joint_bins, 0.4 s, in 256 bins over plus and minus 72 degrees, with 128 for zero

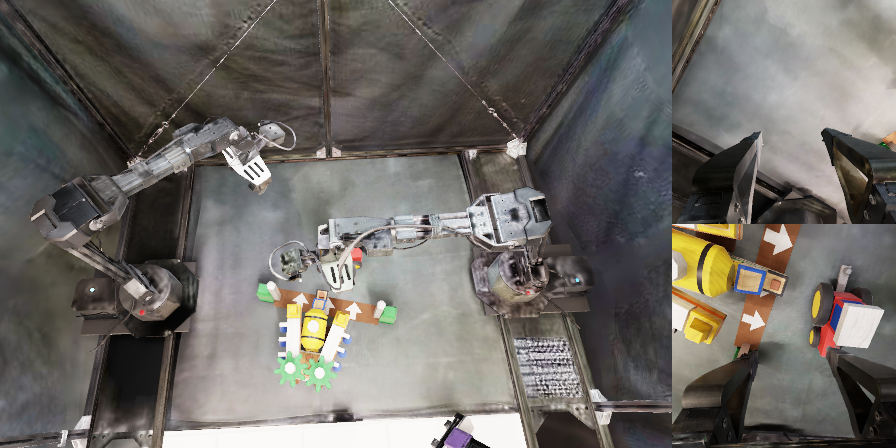R joints 0 22 -18 -1 86 -7, 3 -4 165, 0 -2 -100, 99 15 0, 63. L joints 43 0 11 -1 73 1, 248 201 168, 4 -7 -100, -76 -65 2, 57. Camera -276 10 1033, 42 -2 -91, -5 -100 0

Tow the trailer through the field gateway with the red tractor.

115 134 119 128 130 126 253 144 123 132 129 134 124 227
